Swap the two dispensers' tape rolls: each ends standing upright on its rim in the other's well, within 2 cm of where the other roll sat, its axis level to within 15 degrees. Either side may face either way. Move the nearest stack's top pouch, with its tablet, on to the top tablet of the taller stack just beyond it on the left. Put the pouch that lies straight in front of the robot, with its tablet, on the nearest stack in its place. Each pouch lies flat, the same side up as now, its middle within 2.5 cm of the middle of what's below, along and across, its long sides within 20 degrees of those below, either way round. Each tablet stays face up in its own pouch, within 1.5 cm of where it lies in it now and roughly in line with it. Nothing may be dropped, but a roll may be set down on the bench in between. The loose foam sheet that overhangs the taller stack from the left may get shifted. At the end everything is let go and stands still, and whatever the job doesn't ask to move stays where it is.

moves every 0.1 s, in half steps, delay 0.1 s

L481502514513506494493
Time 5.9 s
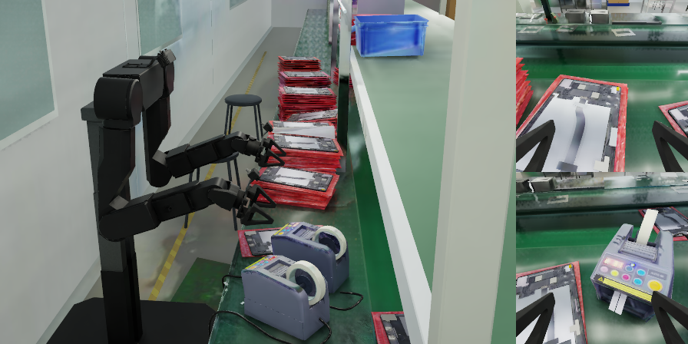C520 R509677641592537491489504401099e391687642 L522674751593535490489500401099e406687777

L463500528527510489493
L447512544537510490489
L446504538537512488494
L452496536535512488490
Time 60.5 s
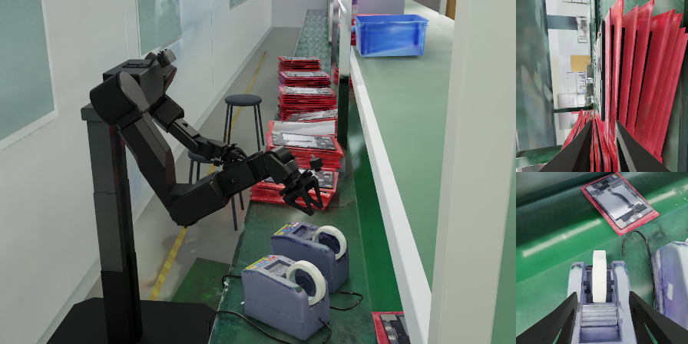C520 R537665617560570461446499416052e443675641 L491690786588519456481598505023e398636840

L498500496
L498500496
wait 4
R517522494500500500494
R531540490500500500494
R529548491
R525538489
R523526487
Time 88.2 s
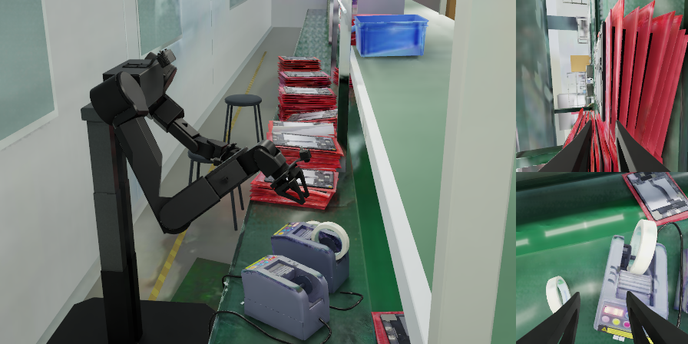C520 R529666642568572483475500403047e438669619 L491690786588519456481598505023e398636840

R479506567500472496500
R480508569498470496500
R481510567498472498500
R488526554498478498500
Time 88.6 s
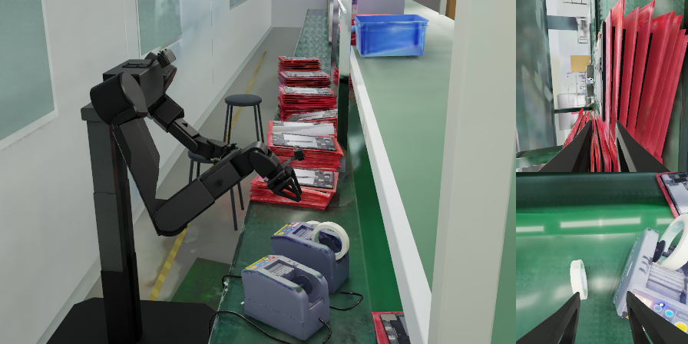C520 R527669652570572494491500400047e436671620 L491690786588519456481598505023e398636840

R497532545500482496500e491500495
R496542539498484500500e493500495
R496530523496490502500
R502532502
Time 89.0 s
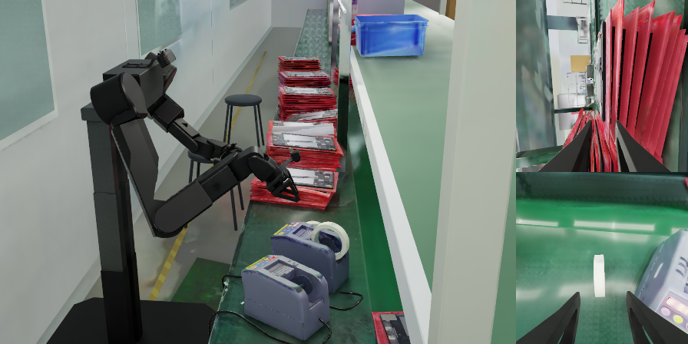C520 R527674660572569502501501400047e434672620 L491690786588519456481598505023e398636840

R506532501
R504534502
R502530502
R501524506
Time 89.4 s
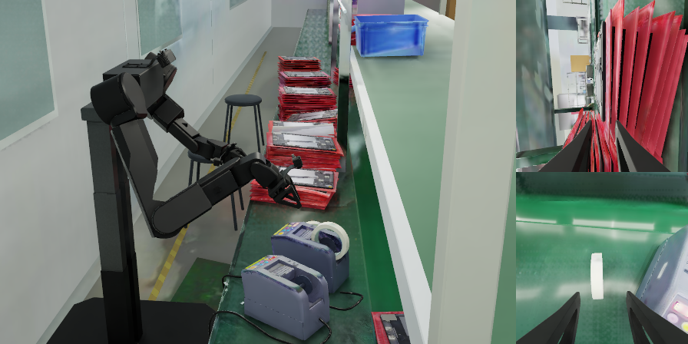C520 R528679659572570501500500400047e433672620 L491690786588519456481598505023e398636840

R501520508498496502500
R501520510
R503520508
R501518508
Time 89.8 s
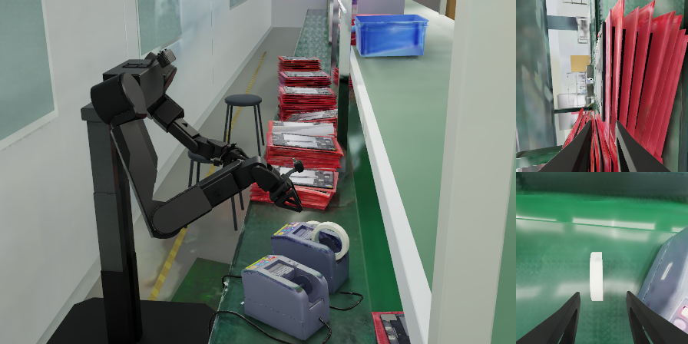C520 R529682659572570501501500400047e433673621 L491690786588519456481598505023e398636840

R499514508
R497508510
R497506510
R497504510
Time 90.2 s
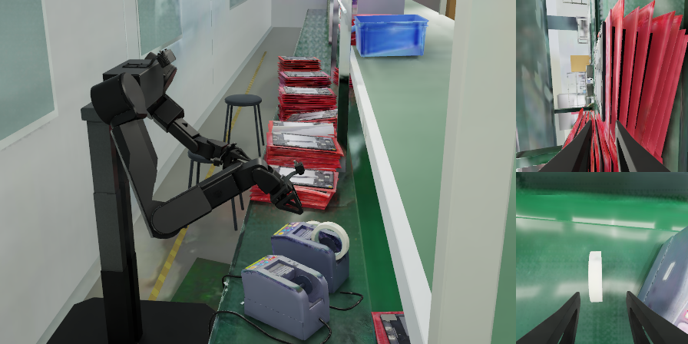C520 R529682659571570501501500400047e433673621 L491690786588519456481598505023e398636840

R497504508
R497504508
R497504508
R497504508
R497504508
R499504506
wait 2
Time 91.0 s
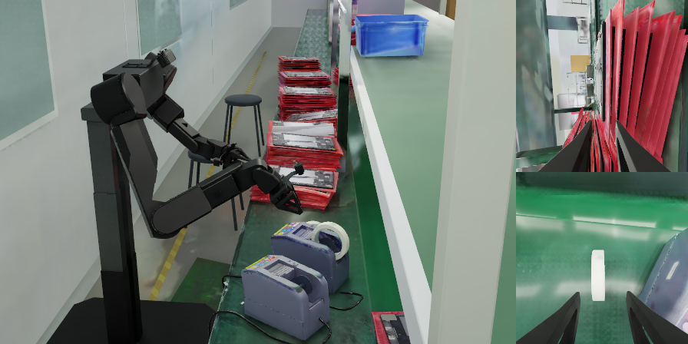C520 R529683660571570501502500400047e433673621 L491690786588519456481598505023e398636840

hold
R515518506
R527536511500498500500
R533546510
R532536502498498502500
R528520499
